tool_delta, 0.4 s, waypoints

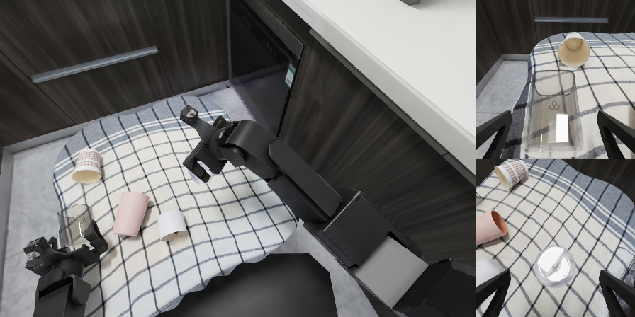R -89 436 275, -61 71 35, 48 -2 87, 98. L -414 561 105, -42 33 85, 90 0 44, 92. Base. Camera 615, 0 87 50, 100 0 0

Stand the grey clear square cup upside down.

R500500500500500500502 L480499520500499500499 B500500500
